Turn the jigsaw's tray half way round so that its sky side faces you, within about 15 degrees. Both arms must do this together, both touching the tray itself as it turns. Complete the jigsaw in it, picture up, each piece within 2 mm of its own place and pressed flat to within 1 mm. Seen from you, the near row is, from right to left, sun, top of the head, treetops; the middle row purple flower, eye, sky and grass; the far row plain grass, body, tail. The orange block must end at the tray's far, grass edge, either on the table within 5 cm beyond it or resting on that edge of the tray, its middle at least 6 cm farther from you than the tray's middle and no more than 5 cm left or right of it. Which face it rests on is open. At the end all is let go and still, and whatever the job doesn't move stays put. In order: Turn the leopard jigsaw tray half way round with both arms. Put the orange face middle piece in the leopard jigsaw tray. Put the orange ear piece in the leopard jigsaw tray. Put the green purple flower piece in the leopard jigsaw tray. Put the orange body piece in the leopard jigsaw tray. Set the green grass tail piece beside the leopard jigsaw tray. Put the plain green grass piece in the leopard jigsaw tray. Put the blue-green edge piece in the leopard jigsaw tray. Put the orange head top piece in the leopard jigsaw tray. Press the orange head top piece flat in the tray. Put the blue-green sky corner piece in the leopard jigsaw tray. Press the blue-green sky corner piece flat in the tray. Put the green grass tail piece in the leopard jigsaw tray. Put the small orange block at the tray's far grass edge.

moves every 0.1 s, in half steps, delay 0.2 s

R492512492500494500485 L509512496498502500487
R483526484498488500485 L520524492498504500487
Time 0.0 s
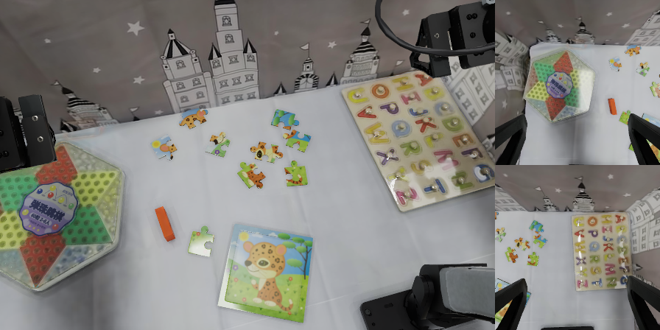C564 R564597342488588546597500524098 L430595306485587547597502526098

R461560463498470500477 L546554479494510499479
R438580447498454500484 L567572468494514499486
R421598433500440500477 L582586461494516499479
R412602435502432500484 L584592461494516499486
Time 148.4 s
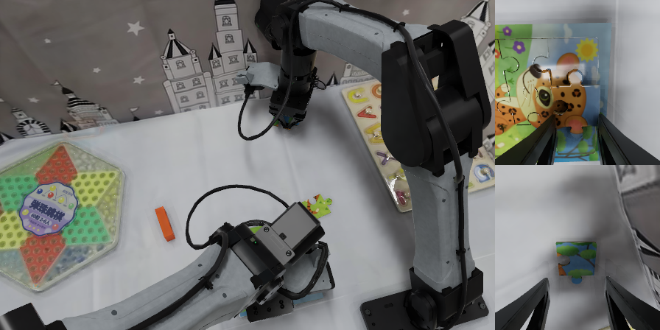C564 R520665363501600499529501596055 L509667277518598502520498402040

hold
L493502505502500498490
L487502505
L487500505
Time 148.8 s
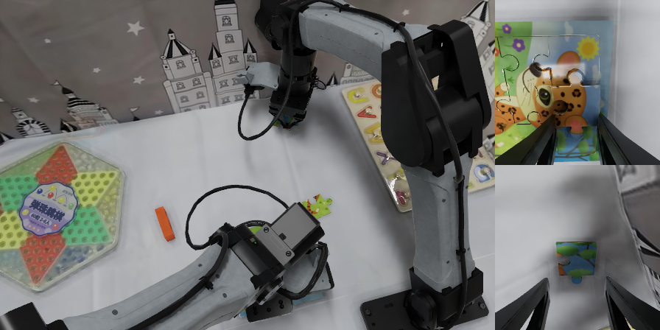C564 R520665363501600499529501596055 L509668277517598502521499402040

L497496503
L504494499
L509494496
L507494497
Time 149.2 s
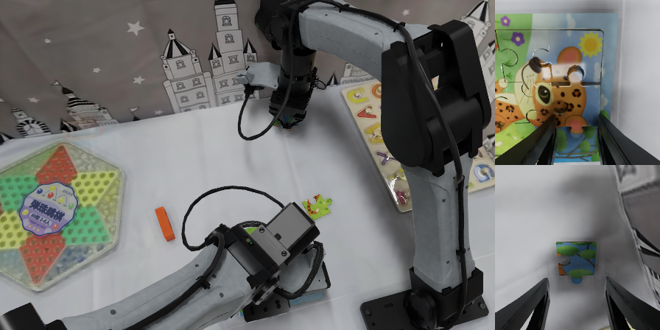C564 R520665363501600499529501596055 L508669277518598503521499402040

L506494499
L504494501
L504494501
L504494501
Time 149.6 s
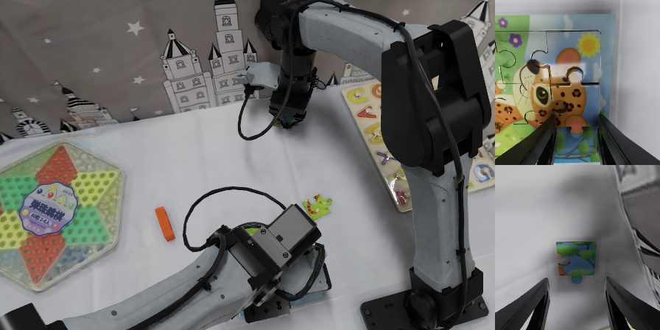C564 R520665363501600499529501596055 L508669277517598503521499402040

L503494503
L503494503
L503494503
L503494503
L503494503
L503494503
L503494503
L504496501
L504496501
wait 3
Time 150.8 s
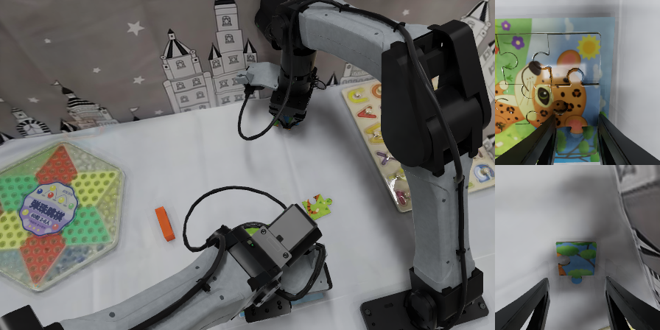C564 R520665363501600499529501596055 L508668277518598503521499402040

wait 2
L495500497
L493498496497500503490
L496498499
L500500502
L500504502
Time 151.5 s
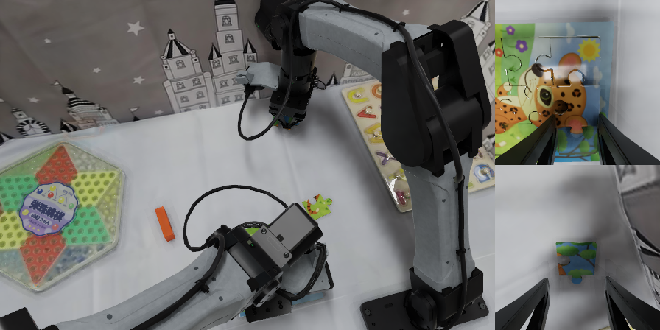C564 R520665363501600499529501596055 L509667277519598504521500402040

L496508499
L493510496
L493510496
L493510496
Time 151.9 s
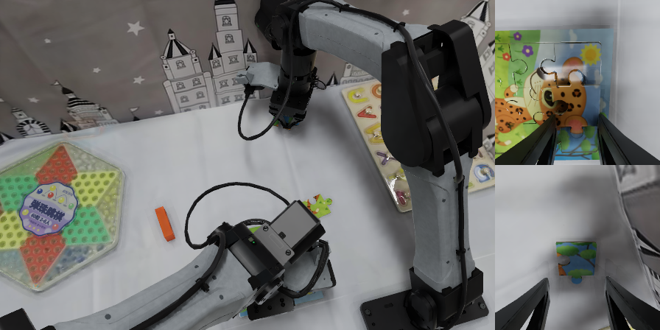C564 R520665363501600499529501596055 L509666278519598504521500402040

L495510497
L497506497
L498504498
hold
hold
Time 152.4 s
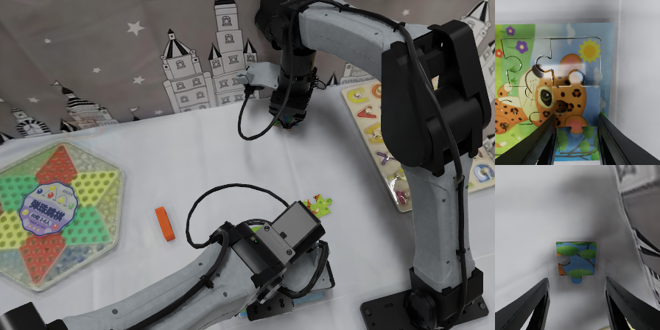C564 R520665363501600499529501596055 L509667278517598503521499402040

L492502500500500498490
L485504501
L484504500
L492502498
L505498495
L512496492
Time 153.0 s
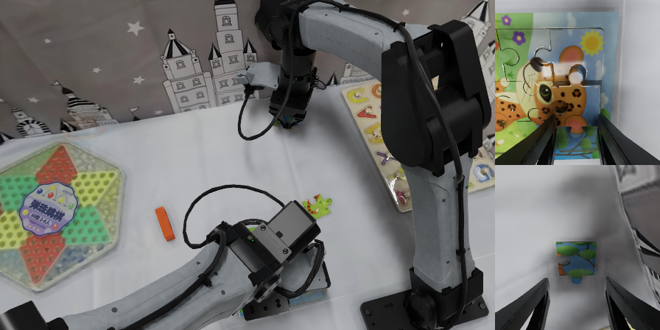C564 R520665363501600499529501596055 L507668278516599502521499402040

L510496494
L507496497
L504496499
L504496501
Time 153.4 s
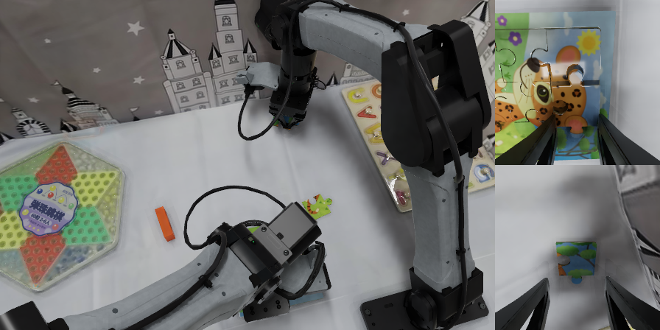C564 R520665363501600499529501596055 L507668277516599502520499402040

L504496501
L504496501
L504498499
hold
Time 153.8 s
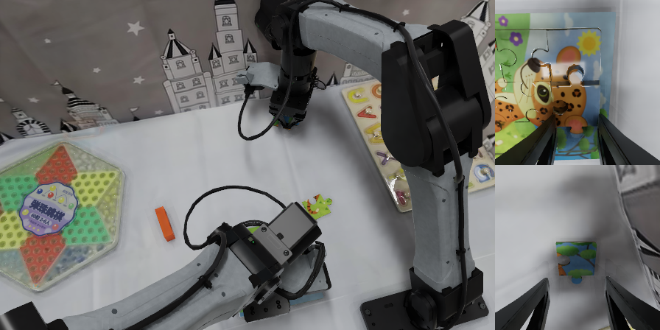C564 R520665363501600499529501596055 L508668277517599502520499402040

hold
hold
hold
hold
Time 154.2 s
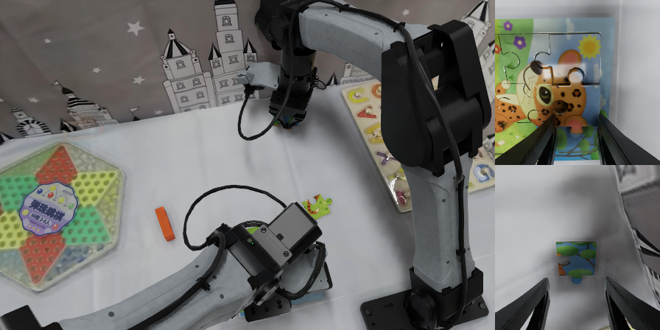C564 R520665363501600499529501596055 L508668277518598503521499402040

hold
L500500500500500500514
L500500500500500500513
L500500500500500500510
hold
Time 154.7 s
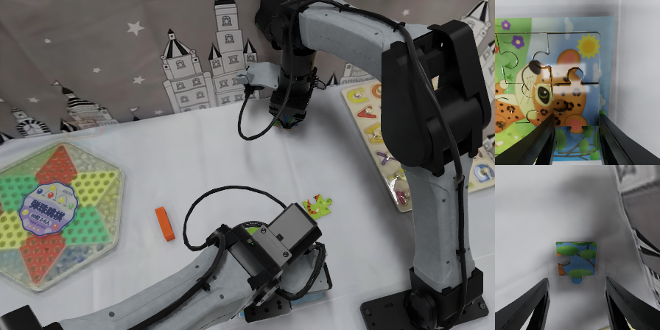C564 R520665363501600499529501596055 L508668277518598503520499402047

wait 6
L502492502
L503482503499500504500
L517482514496500518475
L533484526495500532475
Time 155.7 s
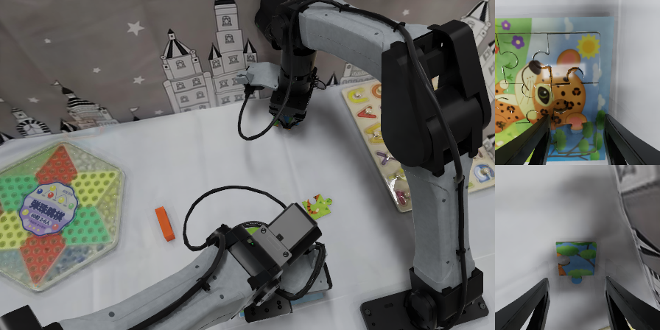C564 R520665363501600499529501596055 L508668277518598503520499402052

L532494532494500536460
L513504525494498538473
L488508510495496530490
L481508504497498522500
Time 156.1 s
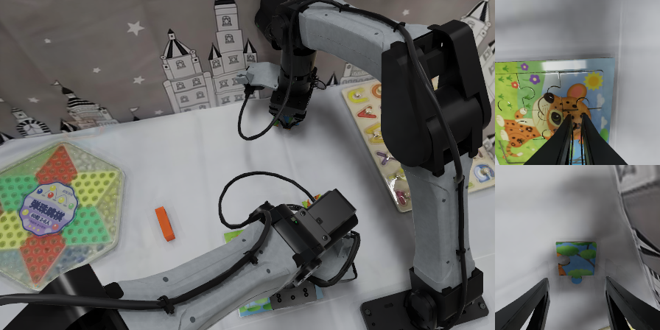C564 R520665363501600499529501596055 L516665281510600500519499402005

L480508500498498516500
L484506500499498512500
L485506503500500510500
L487506503500500510500
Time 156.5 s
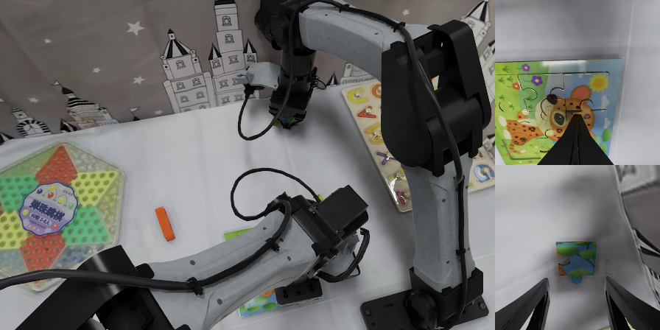C564 R520665363501600499529501596055 L516666282503600499520498402000

L487506503500500510500
L489504502500500508500
L495500503
L499498504
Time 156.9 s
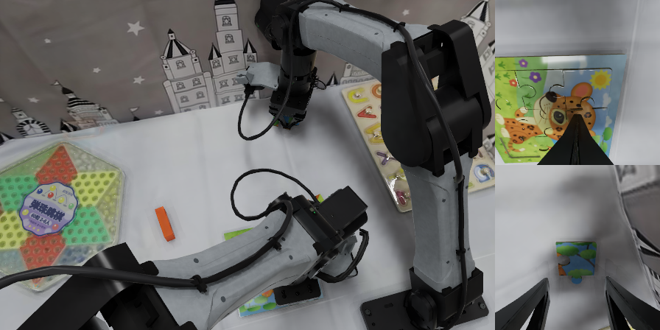C564 R520665363501600499529501596055 L514667281500600498520498402000

L502498502
hold
hold
L500506500
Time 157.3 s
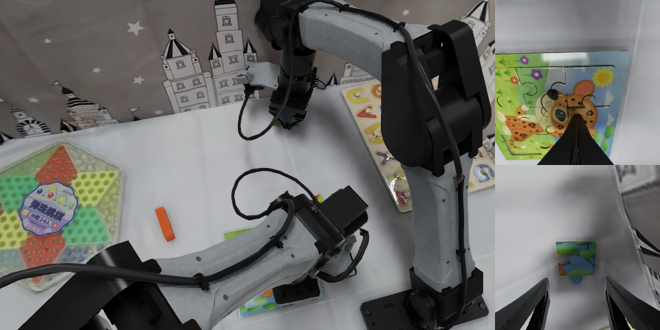C564 R520665363501600499529501596055 L514667282499600499520499402000

L500510500
L502514500
L502514500
L502514500
L500514500
L498514498
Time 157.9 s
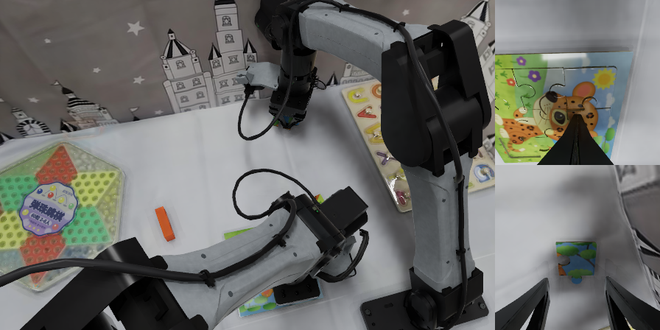C564 R520665363501600499529501596055 L514667282498600498520499402000

L497516497
L497514497
L497512497
L497506497
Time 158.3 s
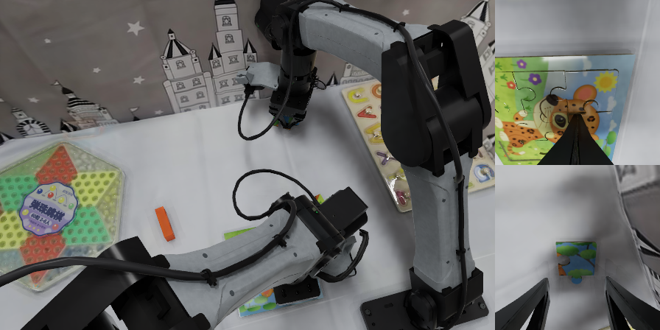C564 R520665363501600499529501596055 L514668282499600499520499402000

L497502497
L497494497
L497488497
L497484497
L500478500
L502480500
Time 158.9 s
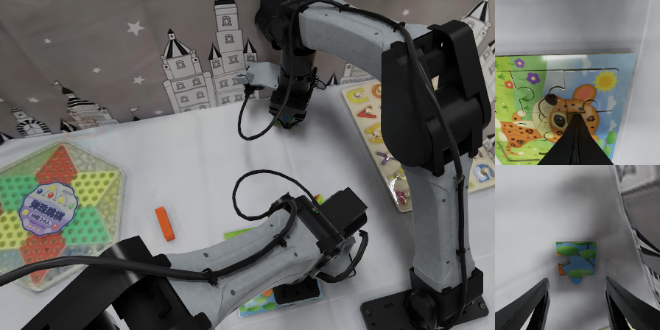C564 R520665363501600499529501596055 L514668282498600498520499402000

L502482500
L500486500502500498540
L502486500503500497540
L503486503503500497535
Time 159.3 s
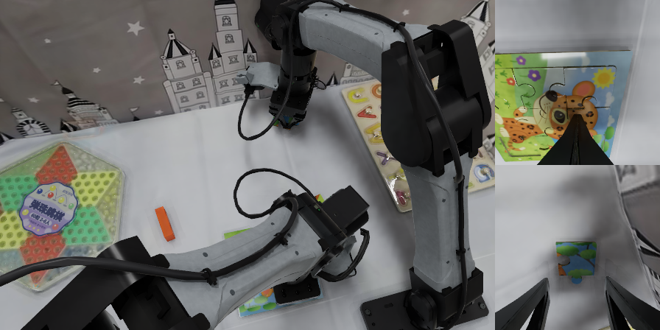C564 R520665363501600499529501596055 L514667282497600498520498402000

L504488501503500497511
L504488501503500497505
L502492500
L502496500
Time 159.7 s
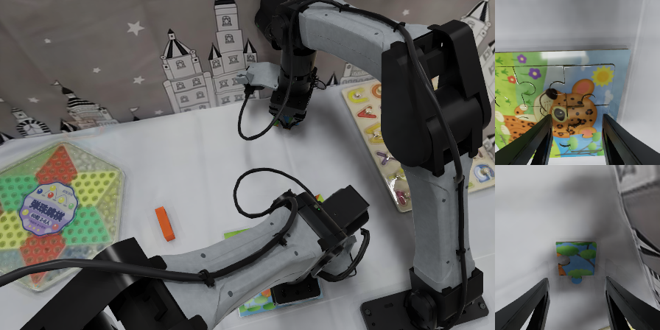C564 R520665363501600499529501596055 L514667282497600498520498402049

hold
hold
hold
hold
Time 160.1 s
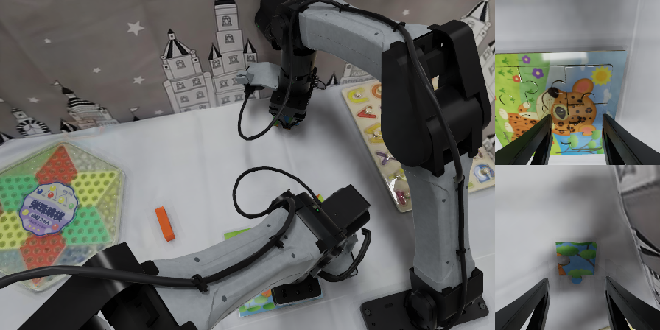C564 R520665363501600499529501596055 L514665282499600499520499402049

hold
L500504500
L500506500
L500506500500500500476
L502504500500500500476
L502504498500500500462
L502504498500500500474
L502508500500500500491
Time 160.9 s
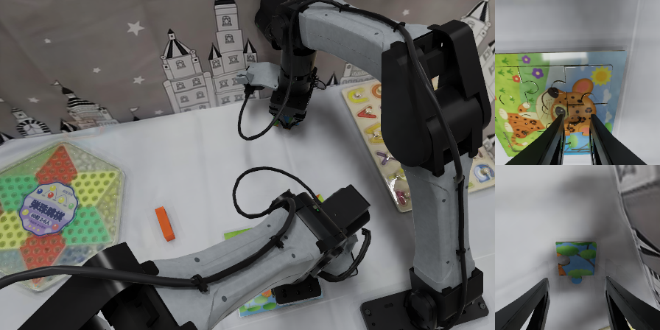C564 R520665363501600499529501596055 L514665282499600499520499402018

L500512500
L500510502
L500510502
L498510500
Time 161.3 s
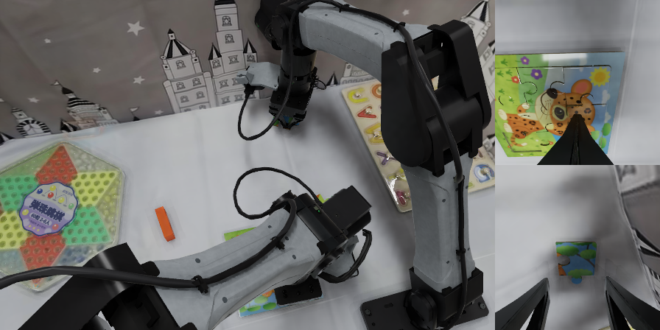C564 R520665363501600499529501596055 L514665281499600499520499402000

L498510500
L498510500
L498510500
L496510499
L497508497
L497508497
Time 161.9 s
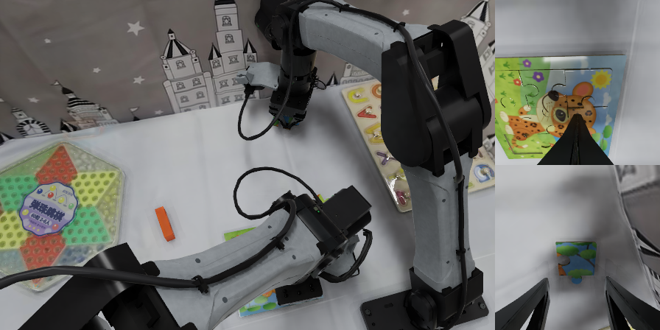C564 R520665363501600499529501596055 L515666282500600499520500402000

L498506498
L498502500
hold
hold
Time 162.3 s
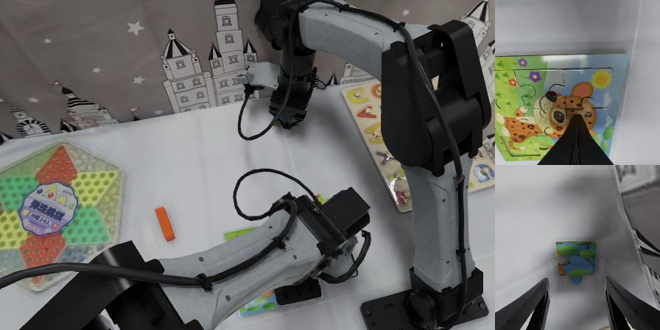C564 R520665363501600499529501596055 L514667281499600499520499402000

L500506500
L500510500
L500514500
L500512500
L500510500
L502508500
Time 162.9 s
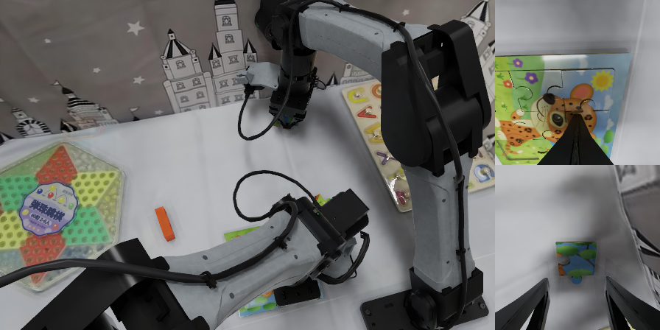C564 R520665363501600499529501596055 L514668281498600498520499402000

L502508500
L500510500
L498512500
L498514500
L496516499
L498516498
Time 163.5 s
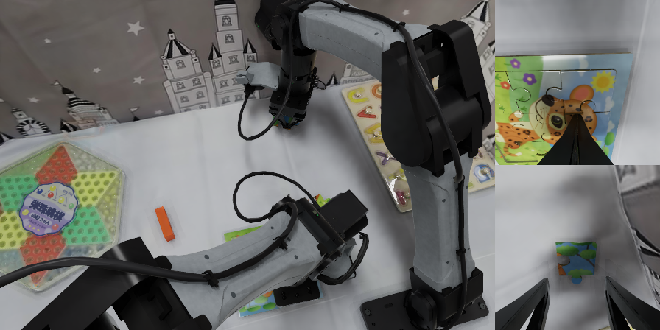C564 R520665363501600499529501596055 L514669281499600499520499402000

L497516497
L495514497
L496506499
L498496500
L498490498
L500484500
L500480500
L500474500
L502474500
L503476503
